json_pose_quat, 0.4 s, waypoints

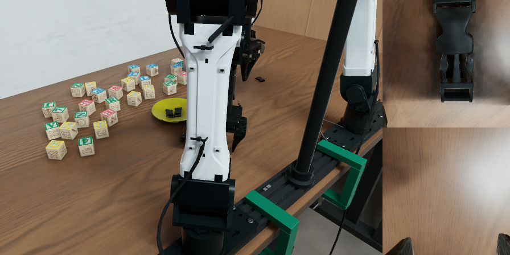R 308 -165 86, -5 -1 -100, -99 -14 5, 50. L 179 44 23, 3 -1 -100, -78 -63 -2, 81. Camera -212 458 456, 62 -54 -56, -65 -76 0
{"right": {"position": [0.308, -0.165, 0.086], "rotation": [0.018, 0.755, -0.655, -0.016], "gripper": 0.050}, "left": {"position": [0.179, 0.044, 0.023], "rotation": [0.003, -0.901, 0.433, -0.013], "gripper": 0.081}}

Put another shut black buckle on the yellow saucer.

{"right": {"position": [0.307, -0.163, 0.097], "rotation": [0.003, 0.753, -0.658, -0.009]}, "left": {"position": [0.200, 0.017, 0.038], "rotation": [0.005, -0.938, 0.346, 0.000]}}
